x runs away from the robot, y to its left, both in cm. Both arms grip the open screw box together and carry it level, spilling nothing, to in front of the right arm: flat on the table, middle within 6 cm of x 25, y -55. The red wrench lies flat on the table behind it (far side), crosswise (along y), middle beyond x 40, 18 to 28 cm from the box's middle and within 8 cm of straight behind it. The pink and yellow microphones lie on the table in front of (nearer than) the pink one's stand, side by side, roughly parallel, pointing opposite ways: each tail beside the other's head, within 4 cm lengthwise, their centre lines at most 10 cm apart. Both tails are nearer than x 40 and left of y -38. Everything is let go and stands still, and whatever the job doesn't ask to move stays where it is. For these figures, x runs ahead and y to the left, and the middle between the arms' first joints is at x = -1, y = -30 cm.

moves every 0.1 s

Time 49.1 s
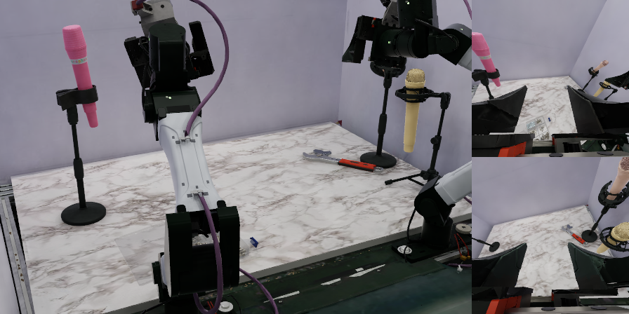C523 R573571571460515590591519537087 L471557517495474597597477499088

R500505504498498497500
R501511507496496495500
R501521515492492489500
R498529519488487485500
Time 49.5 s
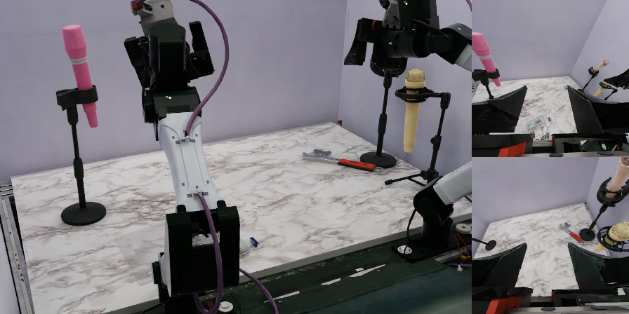C523 R576575574461522590592516536087 L471557517495475597597477499088

R494536521486482482493
R490536519485478482493
R488530517487477484492
R489524516489477486500
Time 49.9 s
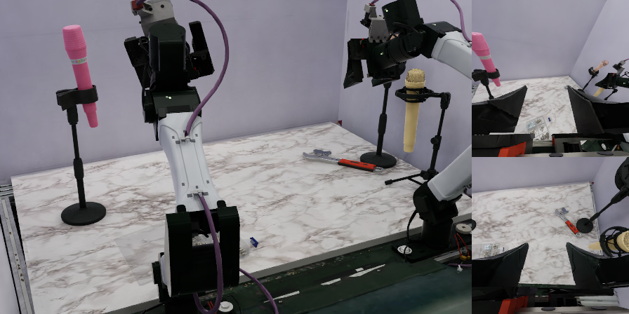C523 R576591584458548577589507544079 L471557517495475597597477499088

R491510510494481491500
R493511513495482491500
R495510516495483491500
R496507518497486492500
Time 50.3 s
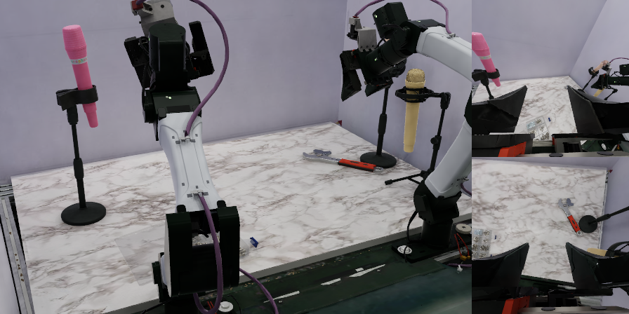C523 R575600589454561564583503556078 L471557517495475597597477499088

R496514523495486490493
R497517523495486490493
R497513523496487491495
R499515526496487491500
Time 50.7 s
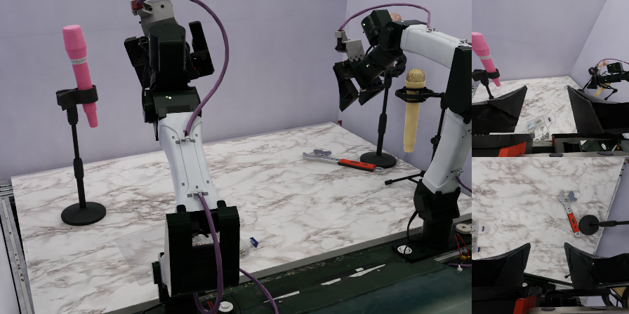C523 R575609597456573552577501564071 L471557517495475597597477499088

R499517527495487490500
R499516528495487490500
R500519530495487490494
R501521529494487490494
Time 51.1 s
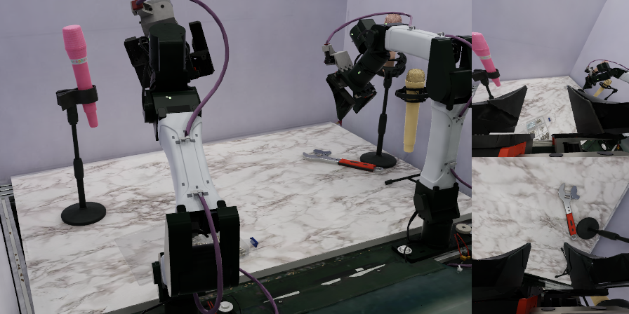C523 R575619606460582540569499572068 L471557517495475597597477499088

R502521530494488490500
R502522531494488490500
R503523531493488490500
R505524530493488489500
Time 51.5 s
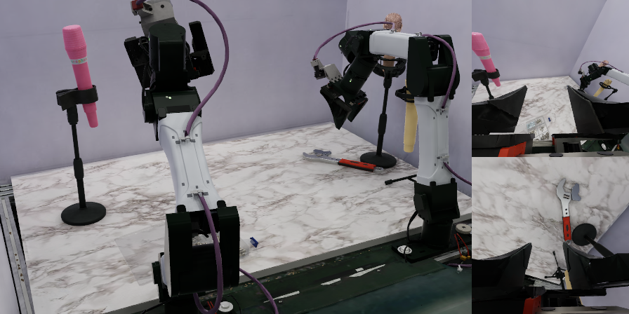C523 R575629616465589528561499579066 L471557517495475597597477499088

R505514521495491492500
R507515520495492491493
R509516520494491490493
R509520528494491489495
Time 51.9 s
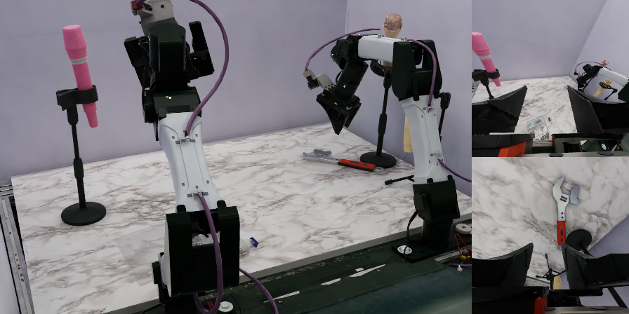C523 R576636624470593520554499584059 L471557517495475597597477499088

R510519521494493491500
R512525514493493491500
R512524511493493491500
R510522516495493492500
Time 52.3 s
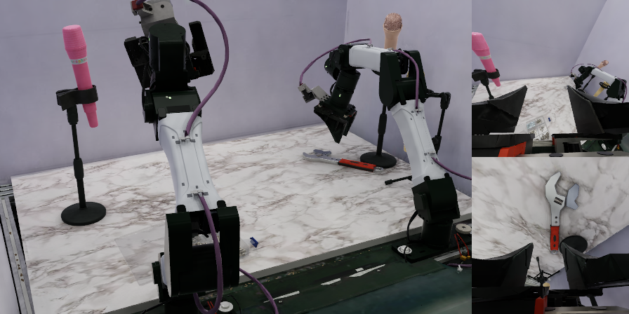C523 R577645630476596512549501587059 L471557517495475597597477499088

R508519514496494493500
R508519505496496494500
R508514499497498496500
R506510499
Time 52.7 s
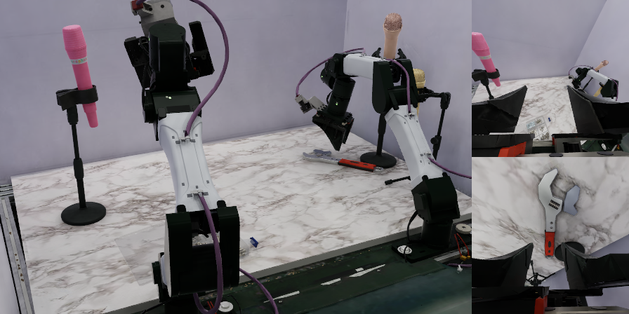C523 R578653633480598508545502589059 L471557517495475597597477499088

R505512500
R505512500
R504509502
R504508503
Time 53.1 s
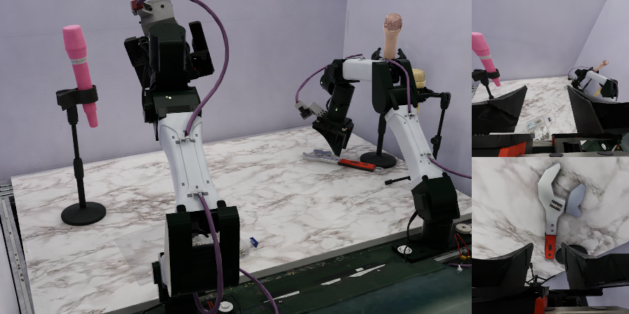C523 R579657633481598506545503589059 L471557517495475597597477499088

R504507503501499499500
R504506503
R504506502
R504505501
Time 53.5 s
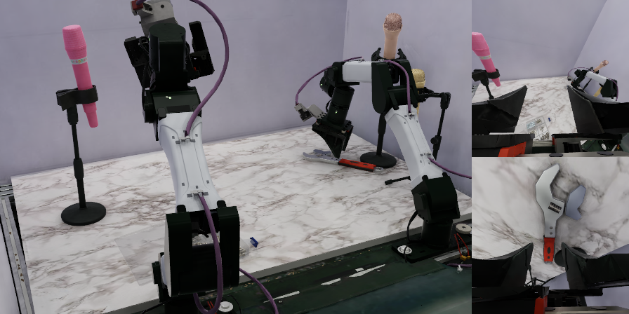C523 R578659634481598507544502590059 L471557517495475597597477499088

R504503500
R504502499
R505502499
R505502498
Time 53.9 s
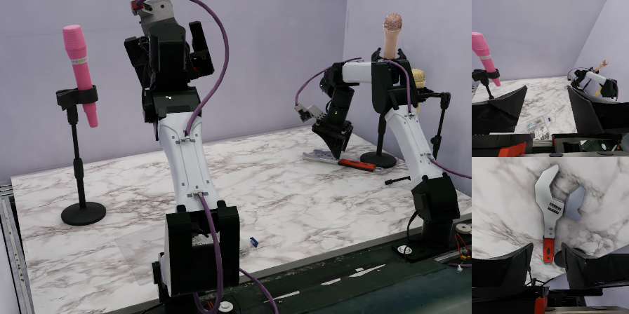C523 R578659634481598507544502590059 L471557517495475597597477499088

R505500499
R505500499
R504500499
R504500499
R504500499
R504500499
R504500499
R504500499
R503500499
R502500498
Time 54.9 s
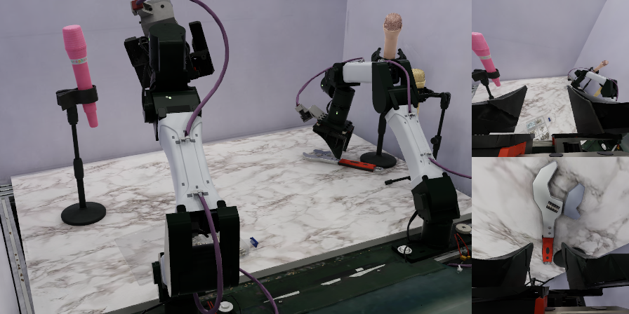C523 R579659634481598508544501590059 L471557517495475597597477499088

R501500498
R501500498
R500500498
R500500498
R500500498
R500500498
R500500498
R500500498
R500500498
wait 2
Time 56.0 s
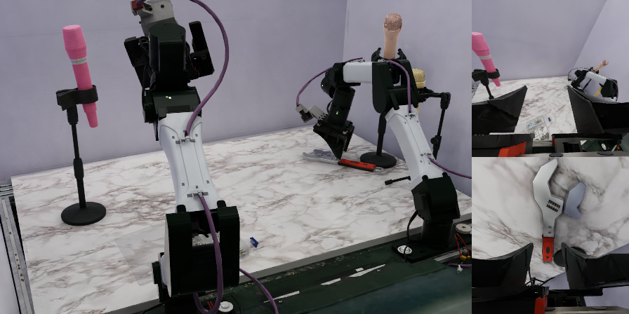C523 R580659634482598507544502590059 L471557517495475597597477499088

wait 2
R504506496500502500500
R507511494
R509514493500504500500
R506501500503503501500
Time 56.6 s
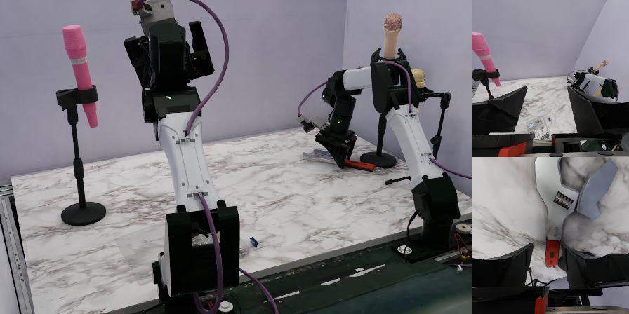C523 R582666630483599501544506589059 L471557517495475597597477499088

R502494508507503502500
R501497508506503501500
R501500507505503501500
R501501507504503501500
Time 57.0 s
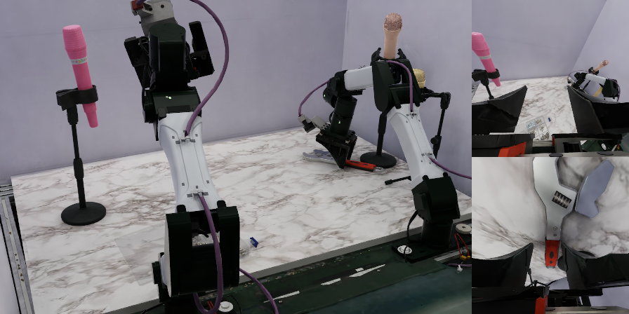C523 R582666630483598503545505589059 L471557517495475597597477499088

R501504507504502501500
R501507506504502501500
R501509506504502501500
R501509506504502501500
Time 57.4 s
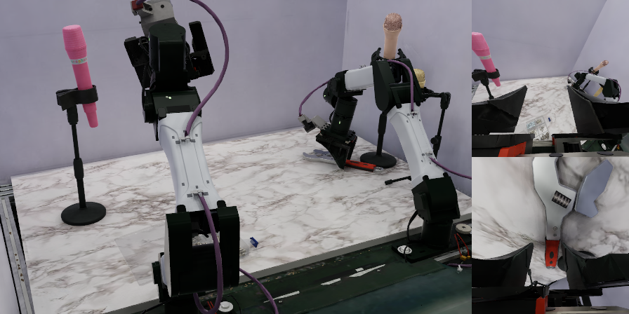C523 R582666630483598505545504589058 L471557517495475597597477499088

R501508507503502501500
R501508507503502500500
R501508506503502500500
R501508507503502500500
R501508506502502500500
R501508506502502500500
R501508506502502500500
R501508506502502500500
R501508506503502500500
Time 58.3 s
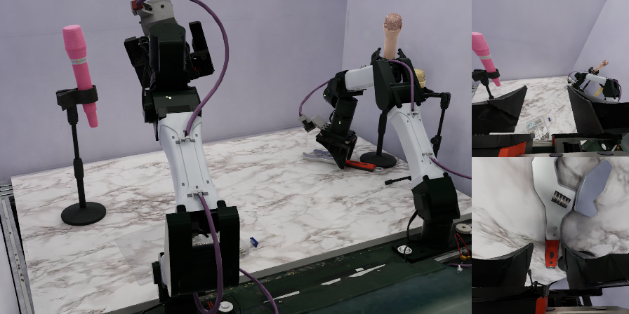C523 R582666630483598505546503589058 L471557517495475597597477499088

R501508506
R501508506
R501508506
R501508506
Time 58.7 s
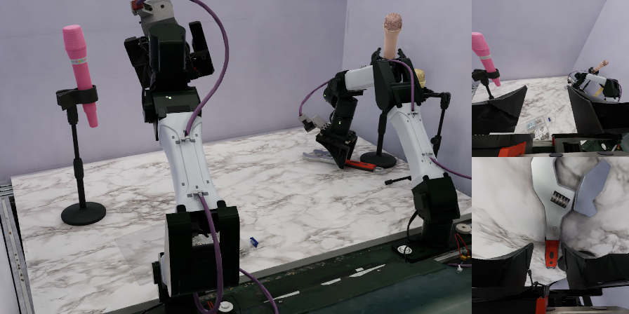C523 R582666630483598506546503589058 L471557517495475597597477499088

R501509506502501500460
R501510506502501500460
R500499502500500501460
R498489498499500501470
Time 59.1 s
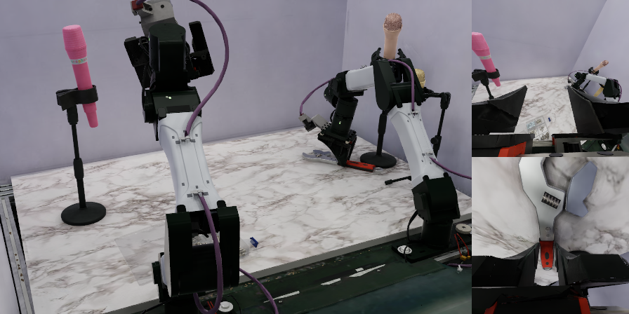C523 R582666632483598509547500588032 L471557517495475597597477499088

R498472498499500501469
R498456499499500501469
R498443501
R497436502
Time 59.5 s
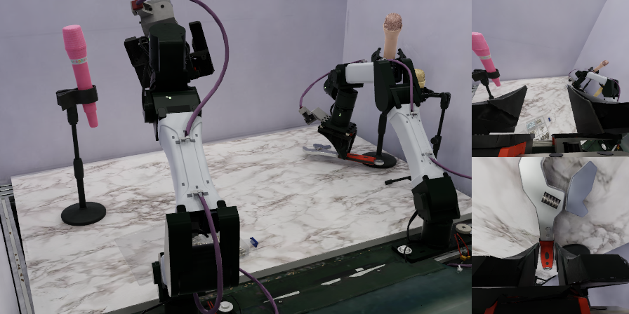C523 R582660632484598506547502588032 L471557517495475597597477499088

R499455498
R500477493
R501496489497500500490
R500501491
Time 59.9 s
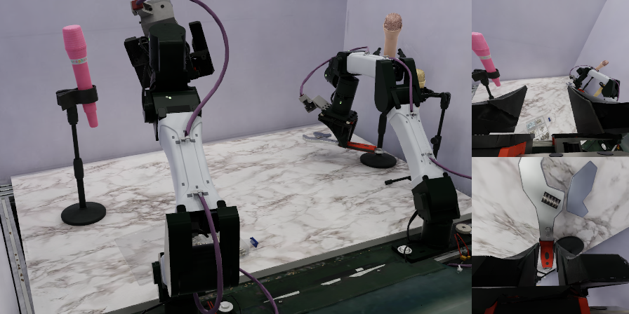C523 R582652633484598507547501588032 L471557517495475597597477499088

R499500495
R498494500
R497489504504500502490
R497488504504500502490
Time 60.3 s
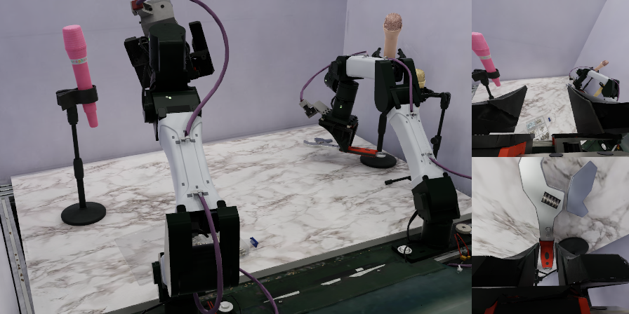C523 R583654631484599505547503588032 L471557517495475597597477499088

R497488503503500502490
R497488502503500502490
R497488502503500502490
R497488502503500502490
R497488502503500502490
R497488502503500502490
R497489502503500502490
R497489502503500502490
R498489502503500502490
R498489502503500502490
R492489498503494502490
R487489495502488502490
R481489490502481502490
R476487486502476502490
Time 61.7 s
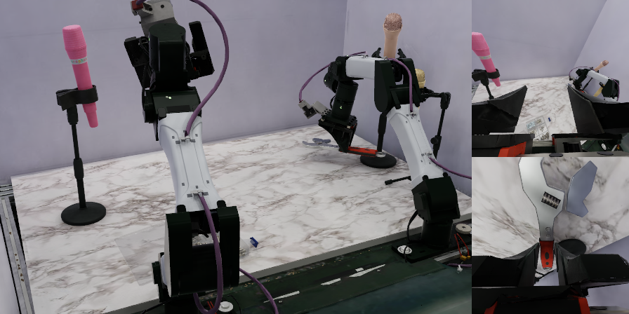C523 R582655631484599504540503592032 L471557517495475597597477499088

R471487481502472502490
R468484480502470503490
R469480481503470504490
R471479483503470504490
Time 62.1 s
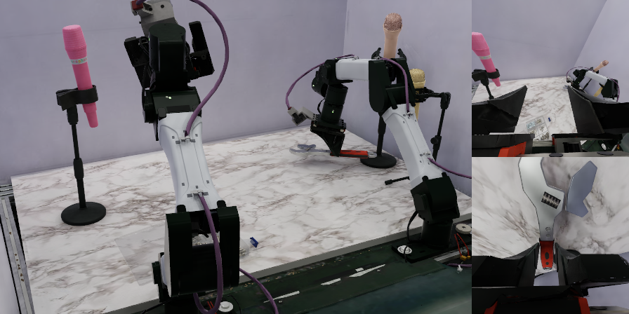C523 R573656627483598499515503599032 L471557517495475597597477499088

R474480482502471503490
R474482480501470503490
R474483478501470502490
R474483477500470502490
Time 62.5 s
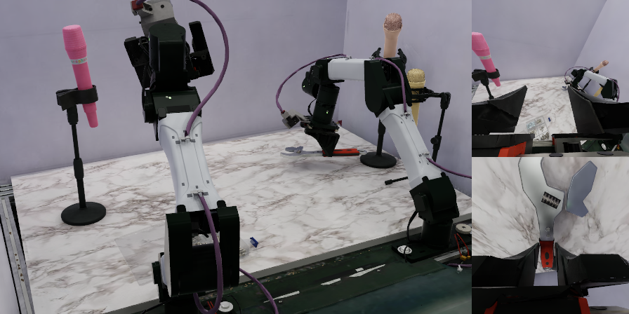C523 R568655624482598496491503600032 L471557517495475597597477499088

R474485476500470502490
R475488476500471503490
R482502481500478503490
R489511485500485502490
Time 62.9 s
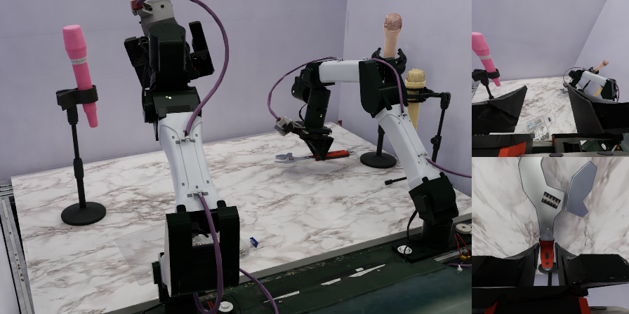C523 R561657619484598490466504594032 L471557517495475597597477499088

R493512492501491503490
R493510499503495503490
R491506502504496504490
R491501501504497504490
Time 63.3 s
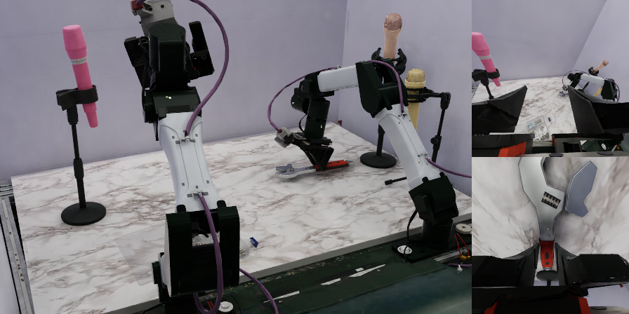C523 R561665617485598488461505592032 L471557517495475597597477499088

R493501500503498503490
R493500499502498503490
R493499498502498503490
R494502497501498502490
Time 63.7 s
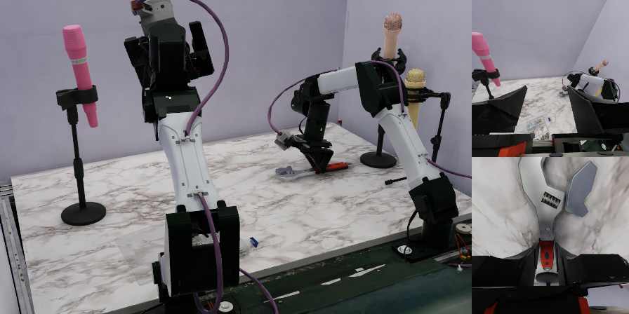C523 R561666618484598489461504592032 L471557517495475597597477499088

R494504497501498502490
R494506497501498502490
R494508497
R494511497
